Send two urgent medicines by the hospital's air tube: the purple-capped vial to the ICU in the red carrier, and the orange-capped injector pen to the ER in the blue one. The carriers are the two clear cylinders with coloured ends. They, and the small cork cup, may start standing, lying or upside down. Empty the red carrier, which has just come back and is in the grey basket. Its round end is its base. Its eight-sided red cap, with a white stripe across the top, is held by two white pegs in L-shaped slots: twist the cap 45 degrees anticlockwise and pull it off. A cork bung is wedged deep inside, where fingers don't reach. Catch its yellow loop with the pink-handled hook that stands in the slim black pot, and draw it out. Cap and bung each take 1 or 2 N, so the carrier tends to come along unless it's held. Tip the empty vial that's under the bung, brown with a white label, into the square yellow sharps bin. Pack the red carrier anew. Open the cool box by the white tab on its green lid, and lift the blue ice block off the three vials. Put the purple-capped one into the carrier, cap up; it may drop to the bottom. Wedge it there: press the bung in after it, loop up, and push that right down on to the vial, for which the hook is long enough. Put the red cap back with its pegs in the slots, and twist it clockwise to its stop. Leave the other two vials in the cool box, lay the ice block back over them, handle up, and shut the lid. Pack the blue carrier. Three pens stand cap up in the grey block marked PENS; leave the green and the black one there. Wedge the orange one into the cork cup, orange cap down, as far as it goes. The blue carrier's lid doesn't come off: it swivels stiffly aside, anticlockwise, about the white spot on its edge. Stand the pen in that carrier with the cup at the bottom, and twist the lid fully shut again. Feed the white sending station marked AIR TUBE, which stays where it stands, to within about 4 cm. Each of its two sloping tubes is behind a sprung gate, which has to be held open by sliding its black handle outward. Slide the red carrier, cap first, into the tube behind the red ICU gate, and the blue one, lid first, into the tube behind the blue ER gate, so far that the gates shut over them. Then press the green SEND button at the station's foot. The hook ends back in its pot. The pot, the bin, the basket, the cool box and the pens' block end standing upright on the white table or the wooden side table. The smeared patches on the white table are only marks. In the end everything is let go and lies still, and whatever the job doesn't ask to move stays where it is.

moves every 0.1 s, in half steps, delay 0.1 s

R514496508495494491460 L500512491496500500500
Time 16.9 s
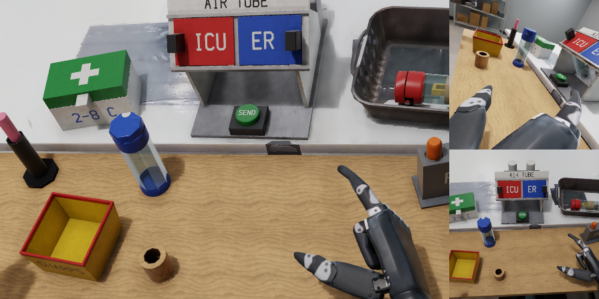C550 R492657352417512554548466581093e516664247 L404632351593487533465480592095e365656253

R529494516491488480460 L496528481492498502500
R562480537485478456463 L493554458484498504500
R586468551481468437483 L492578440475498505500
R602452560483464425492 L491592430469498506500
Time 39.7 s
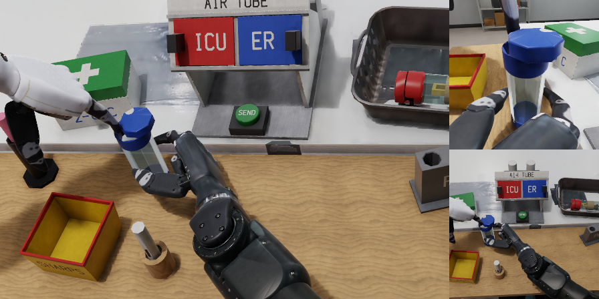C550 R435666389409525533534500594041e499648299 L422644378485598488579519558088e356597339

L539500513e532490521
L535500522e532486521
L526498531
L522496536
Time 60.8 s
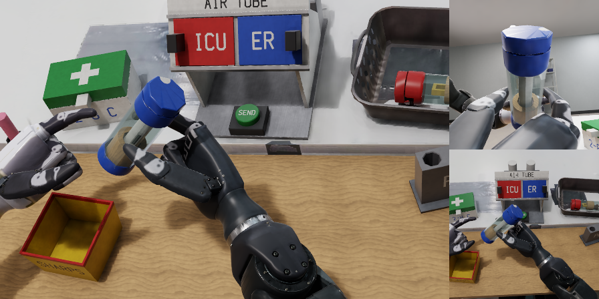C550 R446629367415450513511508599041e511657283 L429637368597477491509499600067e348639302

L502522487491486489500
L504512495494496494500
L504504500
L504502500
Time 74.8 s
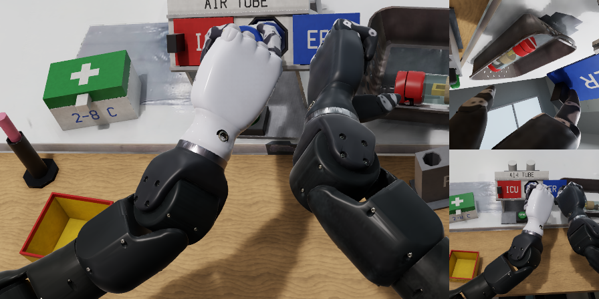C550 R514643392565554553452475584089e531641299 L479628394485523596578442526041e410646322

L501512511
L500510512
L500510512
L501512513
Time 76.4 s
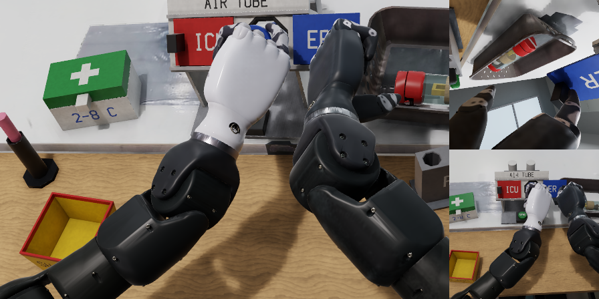C550 R514643392565554553452475584089e531641299 L480635402485523596577442526041e415646320

L500510512
L500510512
L501510513
L501510513
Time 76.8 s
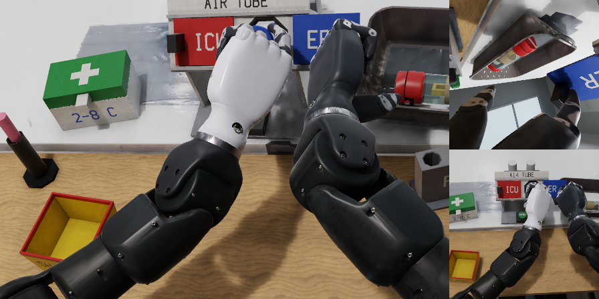C550 R514643392565554553452475584089e531641299 L481636404485523596578442525041e416646320

L500508512
L501506511
L499504507e510500494
L498502505e508502493
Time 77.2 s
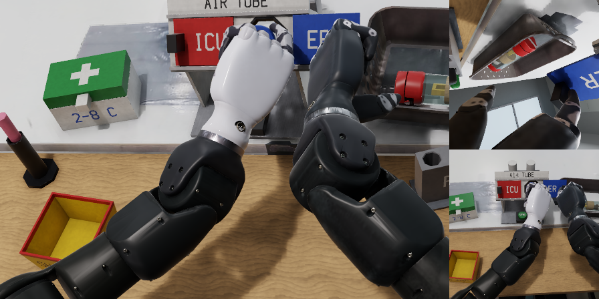C550 R514643392565554553452475584089e531641299 L481638406485523596578442526041e418645320

hold
hold
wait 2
L498502501500498500522
L498500501500498500522
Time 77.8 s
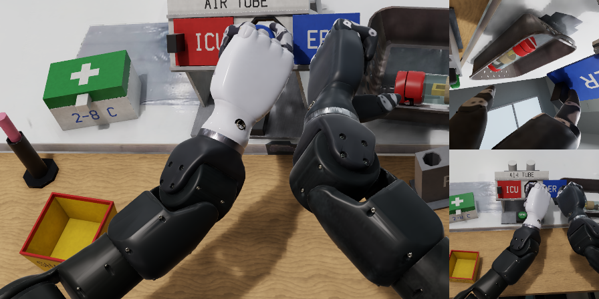C550 R514643392565554553452475584089e531641299 L481638406485524596577442526041e419645319

L498500501500500500518
L500502500498500501505
L497502499
hold
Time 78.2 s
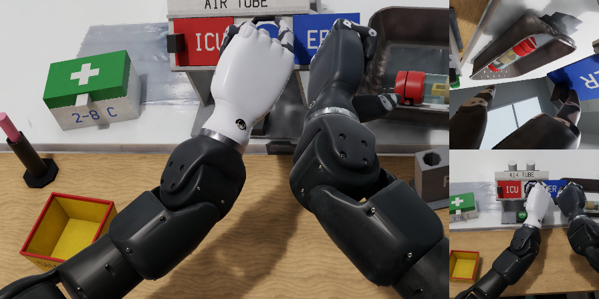C550 R514643392565554553452475584089e531641299 L481638406485523596577442526053e419645319

hold
hold
hold
L499496494
L498490488
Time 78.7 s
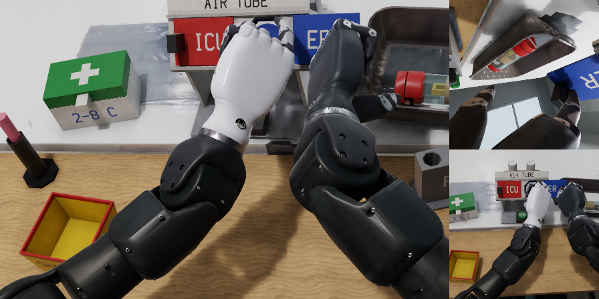C550 R514643392565554553452475584089e531641299 L481637406485524596577442526053e418645319

L494476473
L489468460
L471464457494504497500
L452468458487508493500
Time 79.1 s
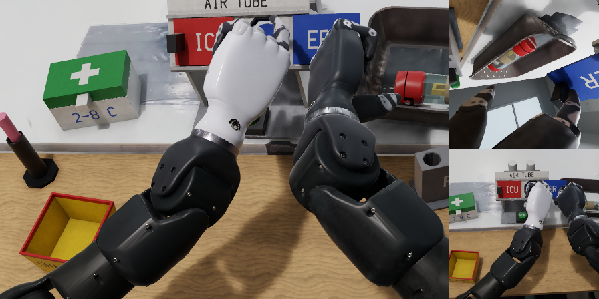C550 R514643392565554553452475584089e531641299 L480632400485525596577442527053e415647318

R489500501 L417476466473516488500
R480502504 L392480475459524484500
R463502507 L381474479452530483500e361476534
R448504509 L384468477449534487500e351450549
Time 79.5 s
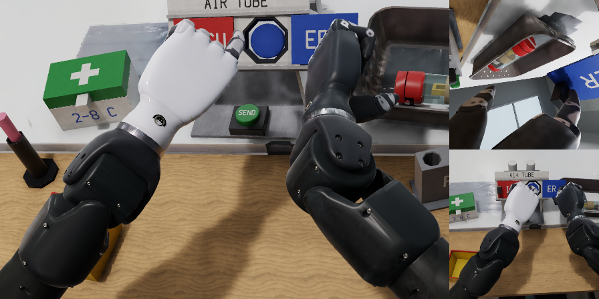C550 R512643392566554553453475584089e529641299 L468630392505550586576442529053e400648319

R438502512500498500500 L395462472448534501500
R436502513 L406452470449532510500
R439504518508488498500 L419444465445524521500e403370577
R441506521516480496500 L425444464444518531500e416346579
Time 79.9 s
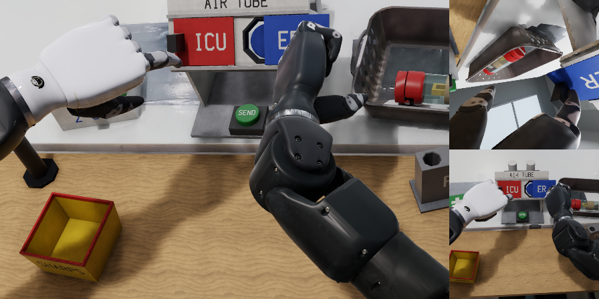C550 R503643394565552555451474583089e523642302 L451626382523582552584456531053e377635329

R458496507521474493500 L430444473451510539500
R475490491522472490500 L440448474453504540500
R492486477514480492500 L463460479466500530500e483384539
R500488470507488496500 L479468491479500521500e483406523
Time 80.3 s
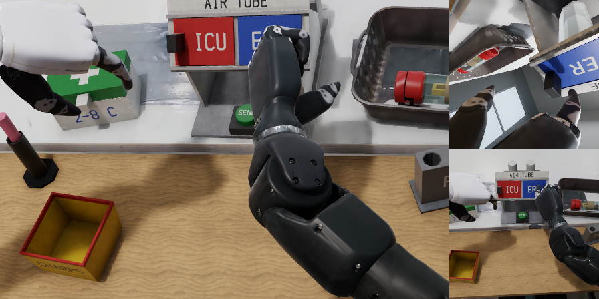C550 R496640396558539571438465570089e524643300 L438619373504599515594491534053e367611341

R497492479503494498500e508512482 L487482501492498511500
R497504490e498510488 L494490506
R493510495
R487508498
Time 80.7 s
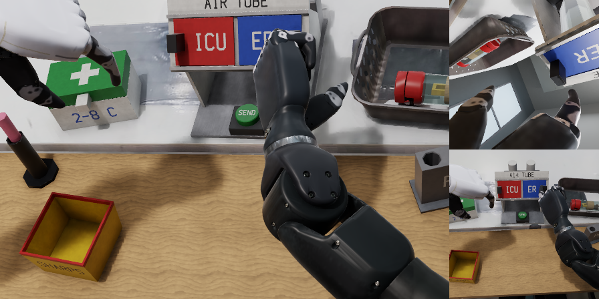C550 R497638393557536574435464567089e527644297 L437616373498600509594499535053e366601343

R487506498
R490506499
R493504499
R495502498
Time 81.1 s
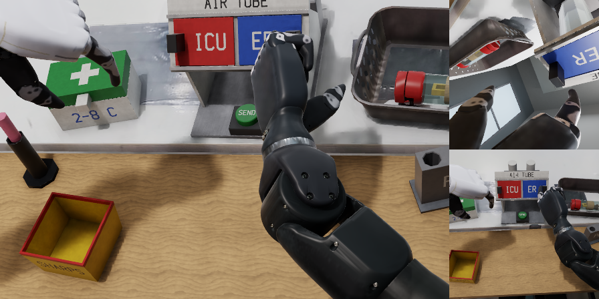C550 R496638393556536574435464567089e527644297 L436616373497600509594499535054e365601343

R497502499
hold
hold
hold
R509490500497502502480
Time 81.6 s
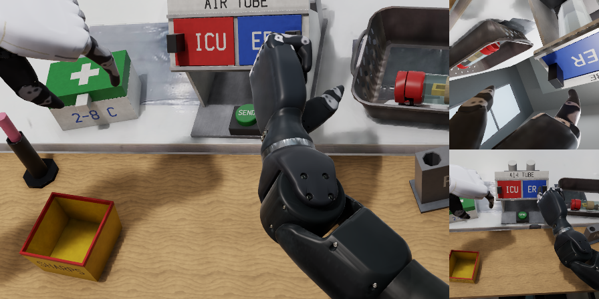C550 R496638393556537574435464567089e527644297 L436616373497600509594499535054e365601343

R521480500494504506480
R552452503489512513490
R580432508484520516500
R605420515486528519500
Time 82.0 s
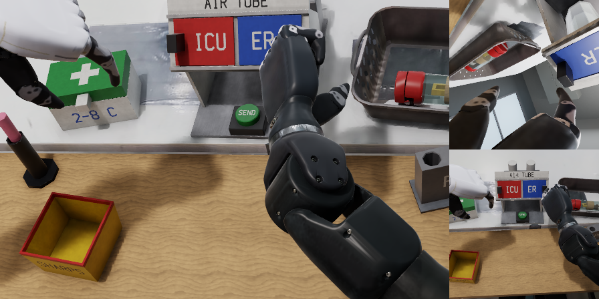C550 R501637392556548568440466573072e529642299 L436616373497600509594499535054e365601343

R616422520486530524500
R626454524485536531500
R632480527485540534500
R617526529484544541500
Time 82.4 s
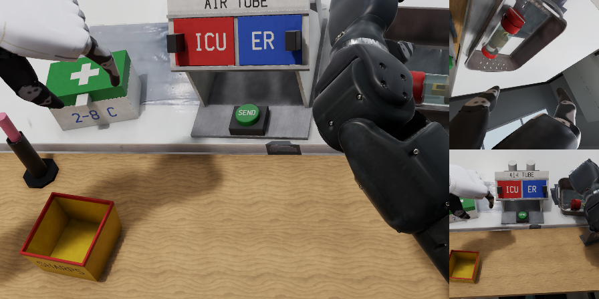C550 R523628395556567549464467587072e533634305 L436616373497600509594499535054e365601343

R606554530483546544500
R570586532480546550500
R540604535479544553500
R498602533479540553500
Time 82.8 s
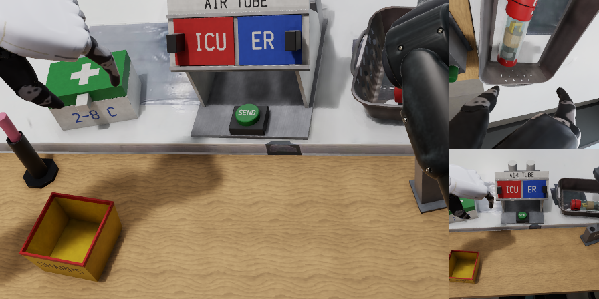C550 R543642400542588522505474596072e531630309 L436616373497600509594499535054e365601343

R474594531478538551500
R460558527484526537500
R460524522489516522500
R473496517497506511500
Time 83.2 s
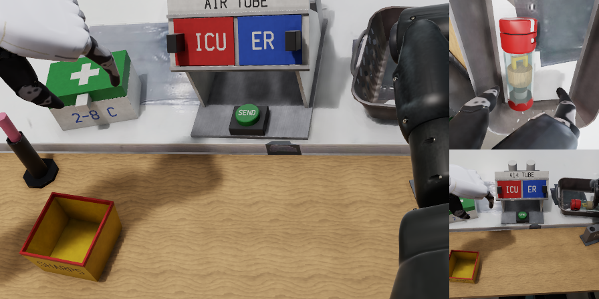C550 R541661403516599501532494594072e522623317 L436616373497600509594499535054e365601343

R486488512
R497490506e489496504
R499494503e490500503
R495496503
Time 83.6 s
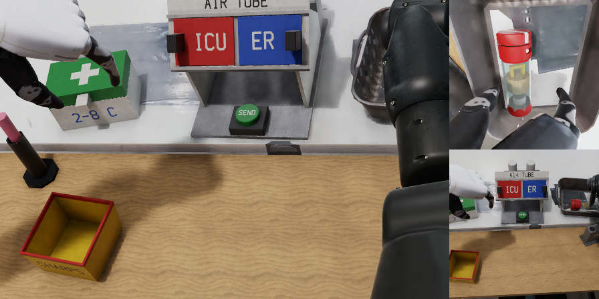C550 R540660405513599500535495594072e519620320 L436616373497600509594499535054e365601343

R495496503
R501496502
hold
hold
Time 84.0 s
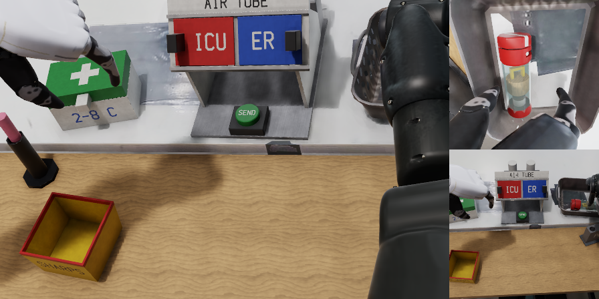C550 R539660405513599500534495594072e518620320 L436616373497600509594499535054e365601343

hold
hold
hold
R501508502502500499509
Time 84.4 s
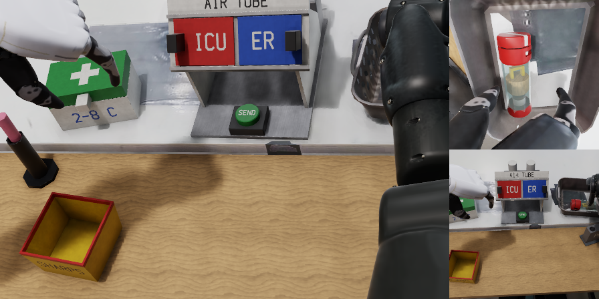C550 R539659405513599500534495594072e518620320 L436616373497600509594499535054e365601343

R500518504503500498509
R500528504503500498505
R501534502
R501524497
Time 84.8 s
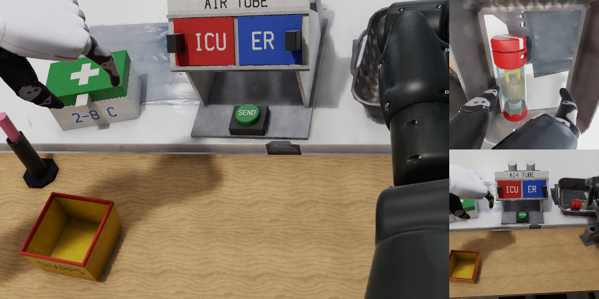C550 R539662407514599503533492594076e517620320 L436616373497600509594499535054e365601343

R501518497
R499518498
R501520497501500502484e487510498
R498518497503500501484e485514494
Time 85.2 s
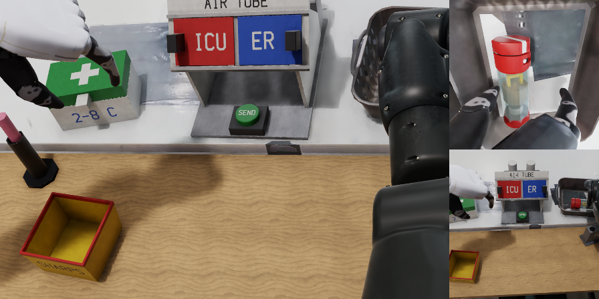C550 R539664407515599504534491594074e517620320 L436616373497600509594499535054e365601343

R494520497503500501474
R494524497502500499483
R501520497503500498493
R501518497
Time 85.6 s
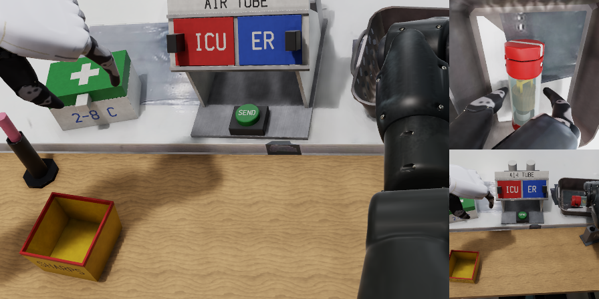C550 R539667407515599507533488594045e515622320 L436616373497600509594499535054e365601343

R502518495502500499500
R502514495
R502512495502502499460
R503508496500502500460
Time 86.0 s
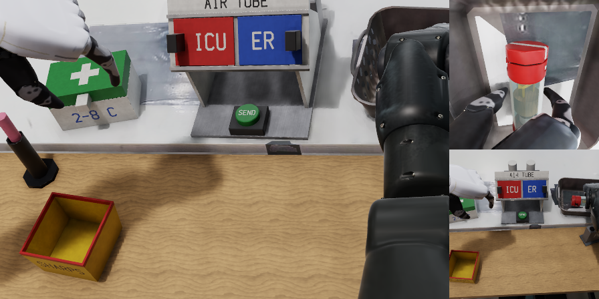C550 R539669407516598508533487594043e515624319 L436616373497600509594499535054e365601343

R501506497500502500462
R501504497500500500462
R501504497500500500462
R503506496
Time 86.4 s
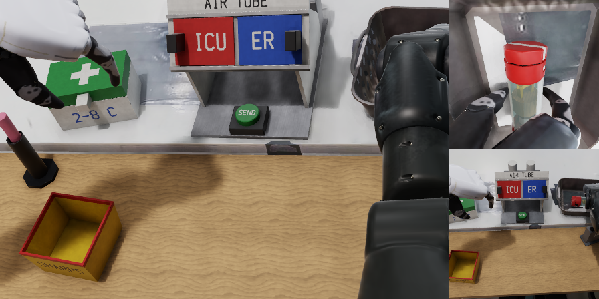C550 R539669407516598508533487593041e514624319 L436616373497600509594499535054e365601343

R501506497
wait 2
R502494499
R502488499
R499462498
R499438498
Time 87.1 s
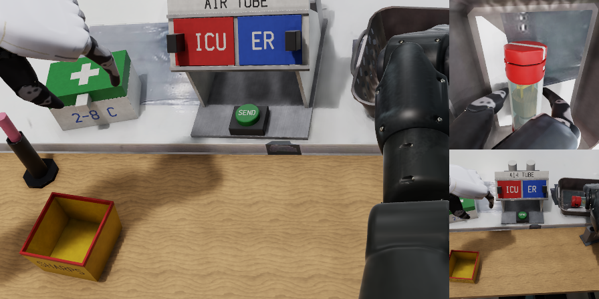C550 R538668406515599507534488593041e515625318 L436616373497600509594499535054e365601343

R487414493506492506490
R473402488509486511490
R446412473512474525490e500530479
R421426461513464536490e494536476
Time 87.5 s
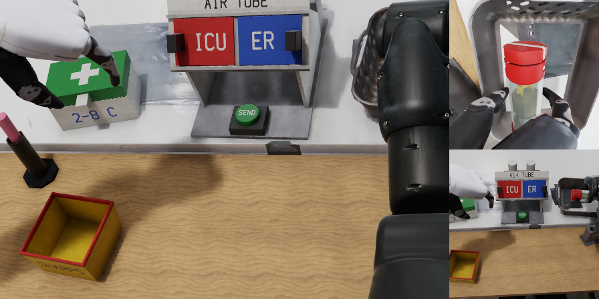C550 R533654403507599509527489596041e516628316 L436616373497600509594499535054e365601343

R404448451515464544490
R390462447517464548490
R389478445518468552490
R386490444516470553490e479554454
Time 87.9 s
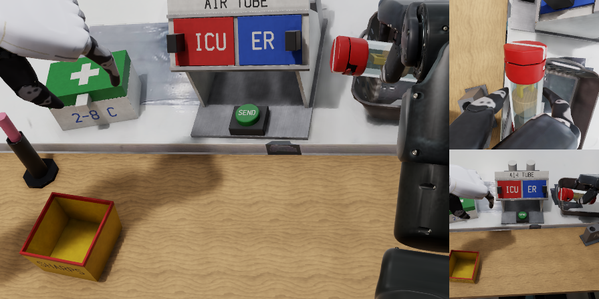C550 R512642393468593518505482598041e513636310 L436616373497600509594499535054e365601343

R382506444512476558490e475558447
R387520442505480559490
R387534446500486562490
R378538449498488565490e442554434
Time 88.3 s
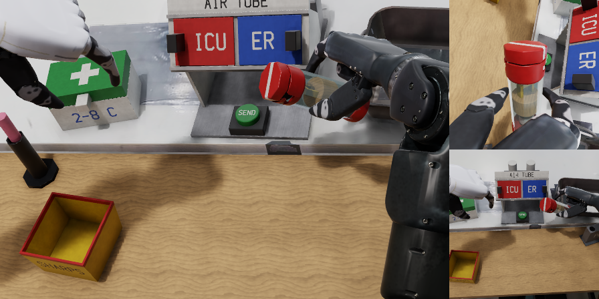C550 R493642384435574516498477597041e507645302 L436616373497600509594499535054e365601343

R369544449490490568490e441550432
R379560451479494565490
R387564458472498564490
R381556459469496563490e434522447
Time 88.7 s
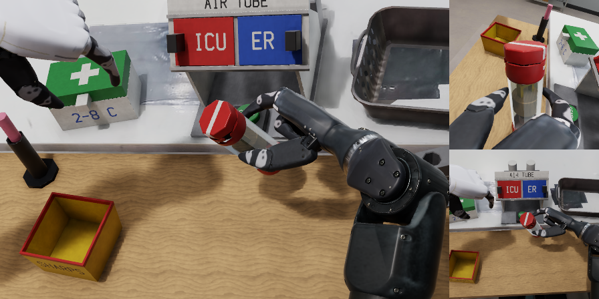C550 R471650376409540509502483599041e496653291 L436616373497600509594499535054e365601343

R406538470476496548490e462516461
R440532479482498529490
R477514492492502514490
R489500497497500506490
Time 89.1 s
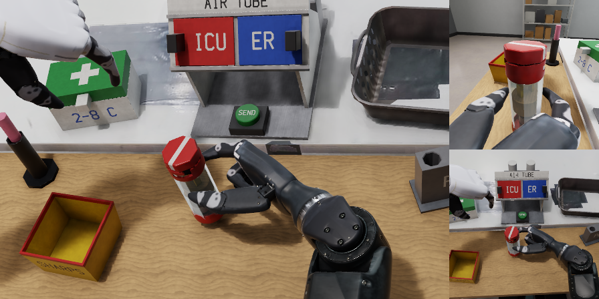C550 R455658370401514503503500600041e488656284 L436616373497600509594499535054e365601343

R497492502
R499490503
R499490503
R499490503
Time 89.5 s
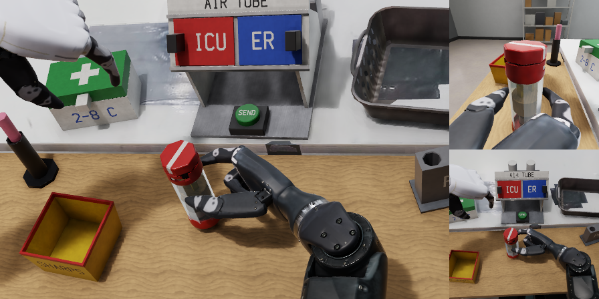C550 R454659370401513503503501600041e487656284 L436616373497600509594499535054e365601343

R499492503
R499492503
R499494503
hold
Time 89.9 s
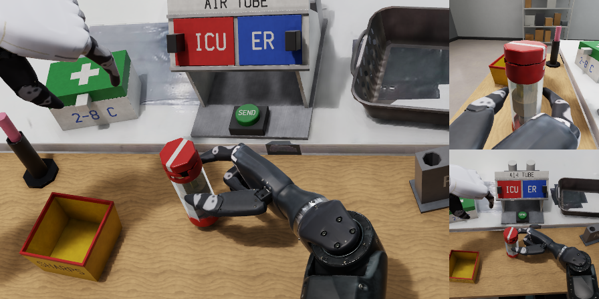C550 R455658370401513503503500600041e487656284 L436616373497600509594499535054e365601343

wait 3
R502506499
R503510498497500502490
R503516496
R503520498e527508492
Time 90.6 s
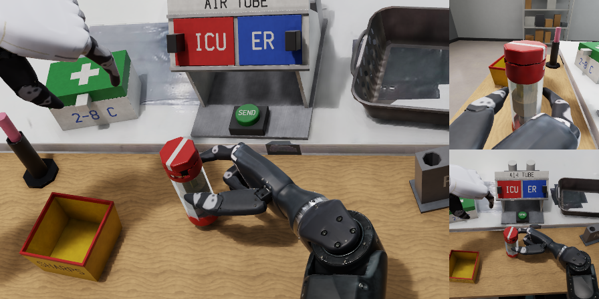C550 R454658370401512503503501600041e488656284 L436616373497600509594499535054e365601343

R503522498e534510490
R511528496496502497490
R515524498
R507520496
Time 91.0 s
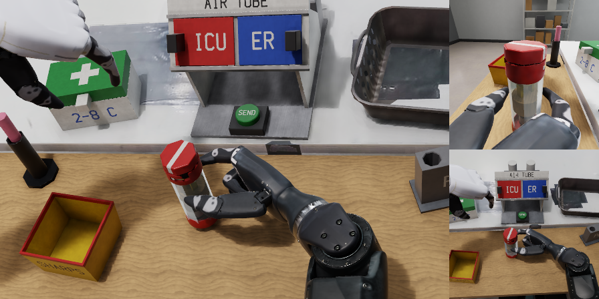C550 R454660371401511503503501600041e491657284 L436616373497600509594499535054e365601343

R503512498e519504496
R503508498e517504497
R508512498
R509510500
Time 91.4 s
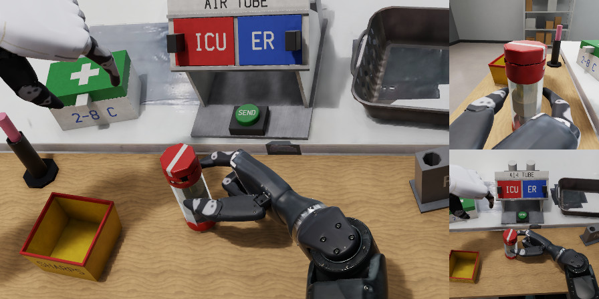C550 R454661370401510502502501600041e493657283 L436616373497600509594499535054e365601343

R506510499
R503508498
R503506498
R502504499
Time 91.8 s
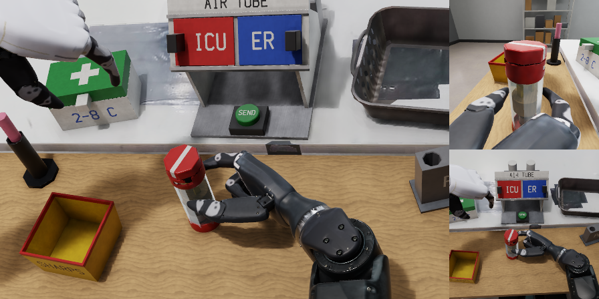C550 R454662370401510503503502600041e493657283 L436616373497600509594499535054e365601343

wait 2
R502500499499494498490 L511514499492498498505
R502500499500488500490 L520528498484496493505
R503500501500478500490 L543562499469494485500e514522501
R502500503499470498490 L563588497454490480500e525536500
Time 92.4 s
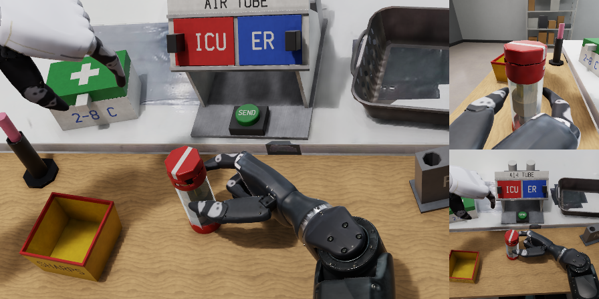C550 R455662370400509498498502600041e495657285 L439619373501600502593498537056e367603343

R503500505501474497490e549474551 L564604499448488481500
R504500507500480496490e542476543 L569604496449488478500
R508500507501490497490 L556582494461492483500e536540498
R508500507 L539560492471494489500e523518501
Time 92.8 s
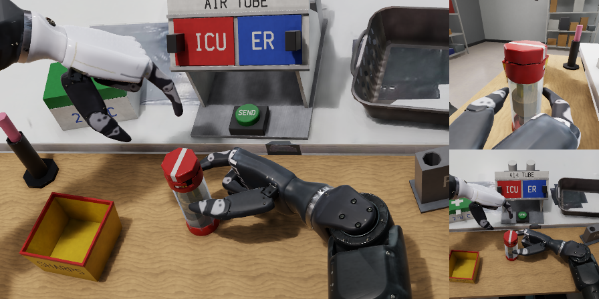C550 R454662370402509483483502599041e502653292 L450636374516595472589499545056e373611343

R504498503 L515528498488498495500
L508506502
L508498498
L507498496
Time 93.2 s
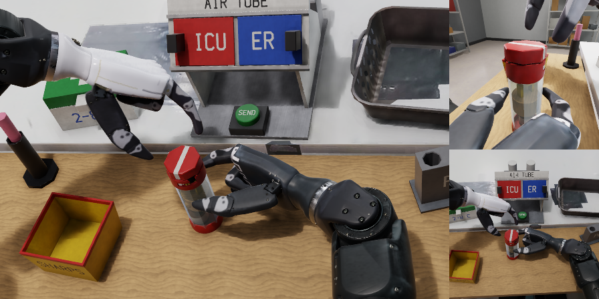C550 R455662370402510482482502598041e503652293 L453642374519591464588500547056e375613343

L505498497
L506498499
L503498498
L503498498
hold
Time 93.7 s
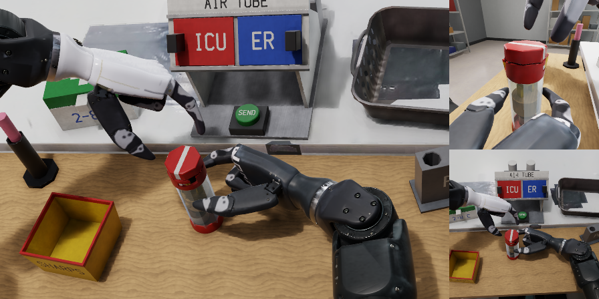C550 R455662370402510482482502598041e503652293 L454642373519591464588500547056e375613343

hold
L504510495
L507516492498500501500
L508520489
L503518494
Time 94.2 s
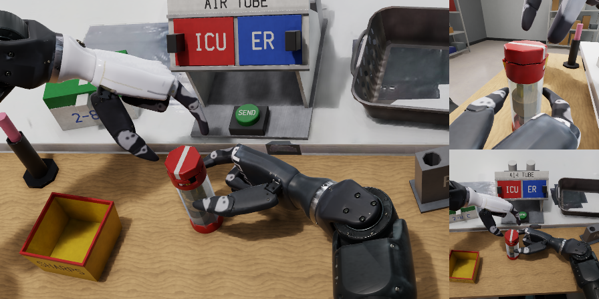C550 R455662370402510482482502598041e503652293 L455643373520591463589499546056e376613343

L502516495e496494500
L500516496e494492501
L497518495
L499514498
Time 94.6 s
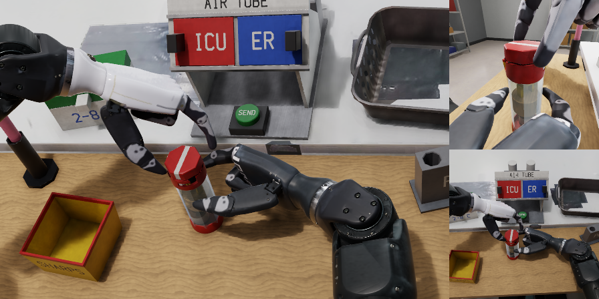C550 R455662370402510482482502598041e503652293 L456646371520591462589500546056e376614343

L499514498
L497510499499500503460
L497508499499500503460
L498504501501500502463
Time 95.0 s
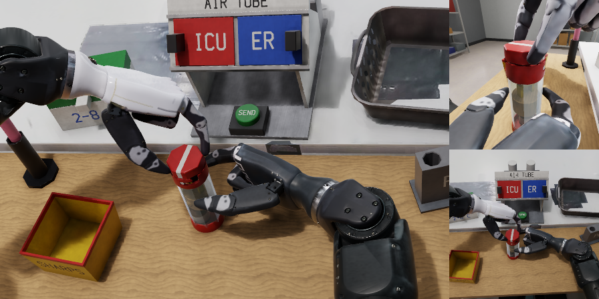C550 R455662370402510483483502598041e503652293 L456647370519591462589500546040e376614342

L498504501501500502464
L498504501501498502464
L498504501
L497504502
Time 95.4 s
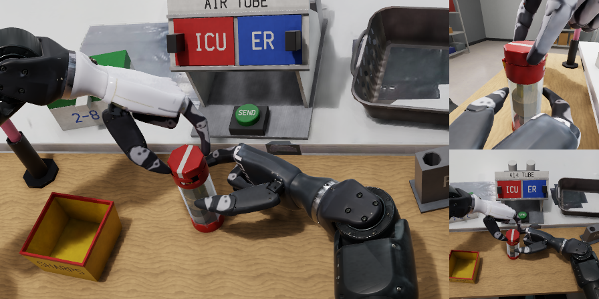C550 R456662370402510483483502598041e503652293 L456647370519591463589500546040e376614342

L497502502
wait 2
R500500500500504500490 L498502501500496500490
R500500500500508500490 L500502500500494500490
R500500500500516500490 L500502500500488500490
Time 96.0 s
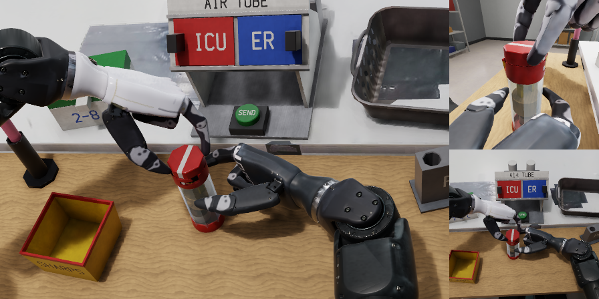C550 R456662370402511483483502599041e503653292 L456647370520591463588500547040e375615342

R499498498501524502490 L499502498500482500490
R498500497500528504490 L498502497500480500490
R496500493500530504490 L499502494500480500490
R496500493498530505490e474524446 L499502494498478501490
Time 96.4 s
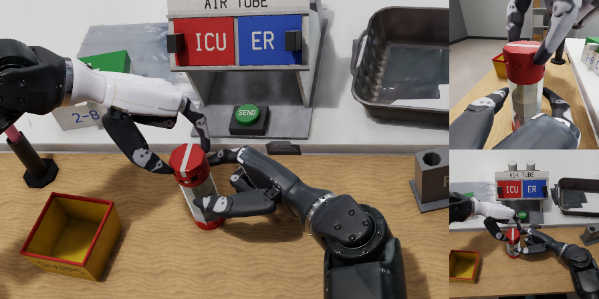C550 R456662371401512498499501600041e499656286 L457647371524591467582500558040e373616341

R495500491498528505490e475520447 L499502494498478501490
R498502492499526503490 L498502492498480501490
R498500492499526503490 L499502494499480498490
R496500493500520504490 L499502494499486498490
